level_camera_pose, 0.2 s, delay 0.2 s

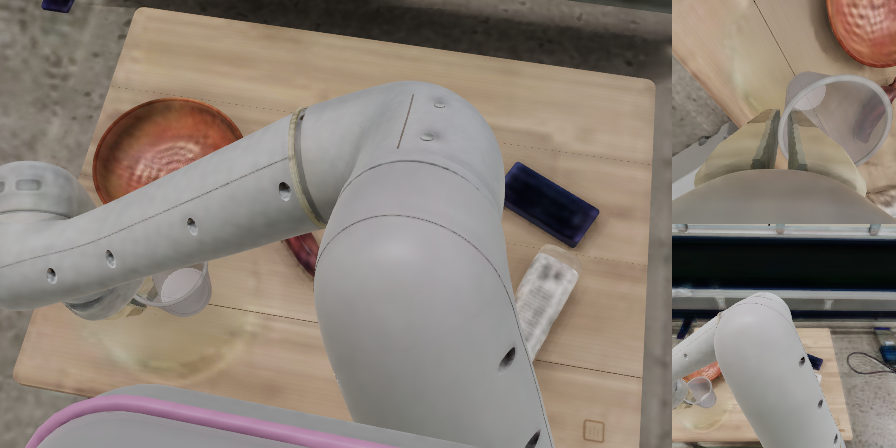R -229 933 327, 10 99 12, 64 -16 75, 6. Camera 1068, 0 91 41, 100 0 0
R443733332510599512564484575006

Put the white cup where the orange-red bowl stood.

R440740333511599512563484576000
